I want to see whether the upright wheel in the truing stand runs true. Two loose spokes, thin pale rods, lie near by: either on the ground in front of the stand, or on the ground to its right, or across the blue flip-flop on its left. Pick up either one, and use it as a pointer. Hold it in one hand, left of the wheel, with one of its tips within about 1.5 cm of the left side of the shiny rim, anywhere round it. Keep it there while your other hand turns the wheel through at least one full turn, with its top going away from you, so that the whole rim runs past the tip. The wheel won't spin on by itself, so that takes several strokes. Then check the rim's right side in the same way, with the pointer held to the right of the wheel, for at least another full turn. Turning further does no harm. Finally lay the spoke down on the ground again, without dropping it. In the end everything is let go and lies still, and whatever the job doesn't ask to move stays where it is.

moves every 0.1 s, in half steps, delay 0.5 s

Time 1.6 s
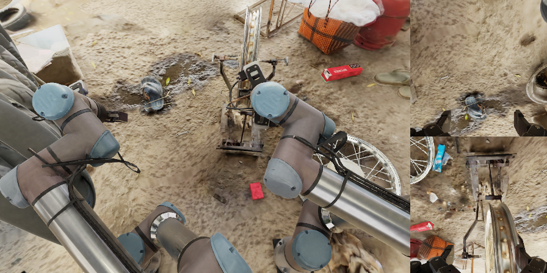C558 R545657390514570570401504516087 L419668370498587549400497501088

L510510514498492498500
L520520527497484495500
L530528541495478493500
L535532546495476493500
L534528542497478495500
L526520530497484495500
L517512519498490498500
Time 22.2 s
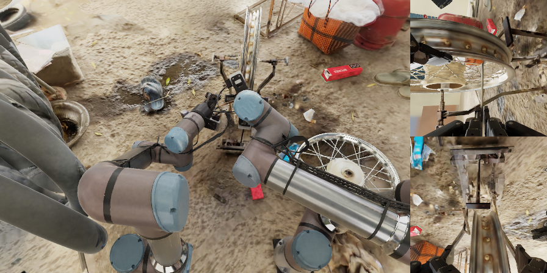C558 R538680405514570570401504515087 L512693418547524585491597477005

R503412519509500497500
R504386527511500498500
R506368541512500498500
R508356554514500498500
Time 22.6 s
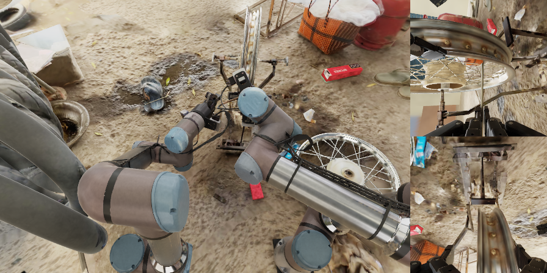C558 R540677407513570570401504515087 L512693418547524585491597477005

R509356568514500498500
R511360581516500499500
R515368596517500497500
R517376608517500497500
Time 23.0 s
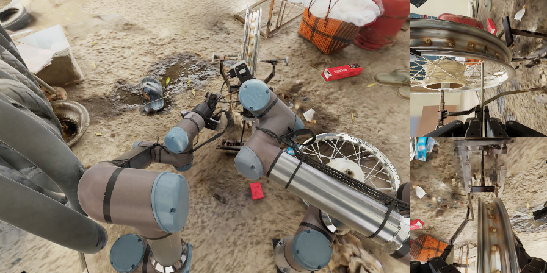C558 R540667409514567573401504515087 L512693418547524585491597477005

R520388619517500497500
R520396627517500497500
R502380589525500496500
R484362548535500495500
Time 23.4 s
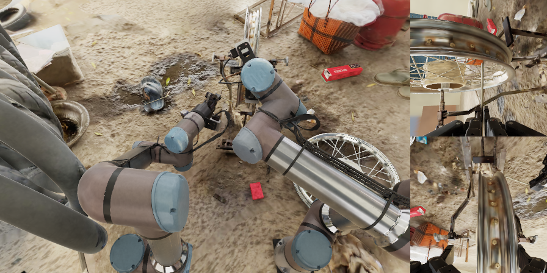C558 R541650417514563576401504514087 L512693418547524585491597477005

R481386519531500497500
R481418503525500498500
R488452498514500498500
R494474499508500499500
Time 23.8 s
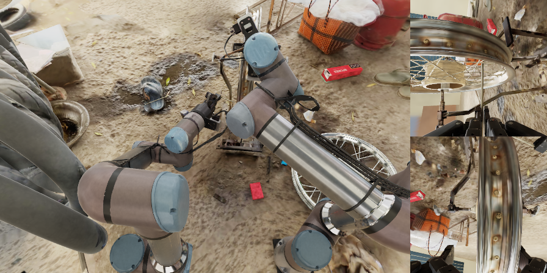C558 R542637431514557581401505514087 L512693418547524585491597477005

R496484499
R498490500
R498492500
R498494500
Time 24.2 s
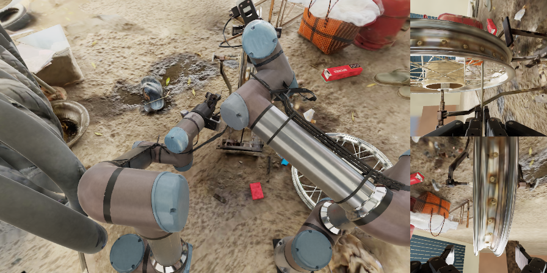C558 R540625434515547587401504515087 L512693418547524585491597477005

R498496500
R500496500
hold
hold
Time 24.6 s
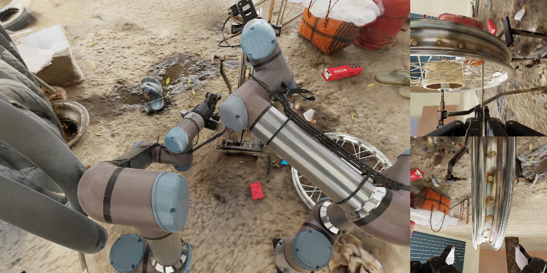C558 R540623434515546588401504515087 L512693418547524585491597477005

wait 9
R494526489496498501500
R484588461485498504500
R476676419473498506500
R478762373460500508500
R484730386467502507500
R498762362461504506500
R505694395471504503500
R516704387469506501500
